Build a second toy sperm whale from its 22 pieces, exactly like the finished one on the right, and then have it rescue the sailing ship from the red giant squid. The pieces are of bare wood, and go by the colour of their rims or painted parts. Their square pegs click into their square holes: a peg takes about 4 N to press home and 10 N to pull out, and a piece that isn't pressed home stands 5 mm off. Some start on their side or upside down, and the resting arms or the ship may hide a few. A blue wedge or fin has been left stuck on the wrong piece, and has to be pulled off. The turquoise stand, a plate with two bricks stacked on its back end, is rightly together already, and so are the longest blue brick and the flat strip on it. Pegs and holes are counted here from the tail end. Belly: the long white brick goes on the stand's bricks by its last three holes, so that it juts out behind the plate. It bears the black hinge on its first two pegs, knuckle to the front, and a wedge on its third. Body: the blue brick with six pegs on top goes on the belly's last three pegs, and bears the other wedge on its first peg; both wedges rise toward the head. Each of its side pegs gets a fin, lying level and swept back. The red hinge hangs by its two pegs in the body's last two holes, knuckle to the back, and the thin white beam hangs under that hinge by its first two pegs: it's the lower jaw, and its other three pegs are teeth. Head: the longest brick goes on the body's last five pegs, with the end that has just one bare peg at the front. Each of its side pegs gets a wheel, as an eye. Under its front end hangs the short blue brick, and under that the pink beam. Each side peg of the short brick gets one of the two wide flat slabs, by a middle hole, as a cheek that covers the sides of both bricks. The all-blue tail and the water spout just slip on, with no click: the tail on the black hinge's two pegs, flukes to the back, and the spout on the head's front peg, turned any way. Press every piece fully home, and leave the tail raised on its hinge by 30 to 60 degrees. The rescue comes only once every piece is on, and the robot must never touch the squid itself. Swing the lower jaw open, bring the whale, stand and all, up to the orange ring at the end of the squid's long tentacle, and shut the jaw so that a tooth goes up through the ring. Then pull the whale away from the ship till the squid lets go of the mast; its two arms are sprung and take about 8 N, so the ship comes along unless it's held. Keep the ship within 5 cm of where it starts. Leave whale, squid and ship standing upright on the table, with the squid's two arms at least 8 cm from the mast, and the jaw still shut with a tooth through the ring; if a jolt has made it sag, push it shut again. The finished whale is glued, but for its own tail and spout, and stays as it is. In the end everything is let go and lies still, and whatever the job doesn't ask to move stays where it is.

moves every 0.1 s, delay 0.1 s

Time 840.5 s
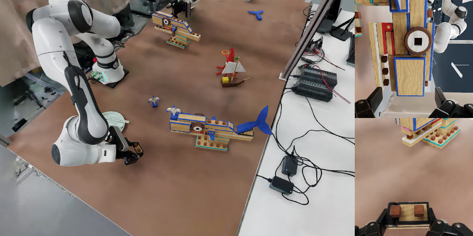C555 R451710351560570538554500416064e392591421 L474688620433501426500400499084e553573686

hold
hold
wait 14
R499501502
R499511502
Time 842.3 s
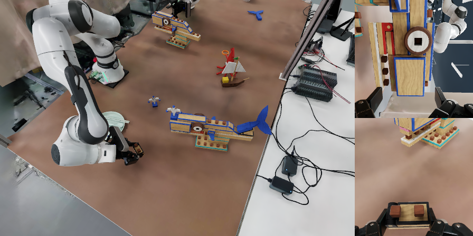C555 R451709350560570538553500416064e392591421 L474688620433501426500400499084e553573686

R500519501
R500524500
R501526499
R501526497
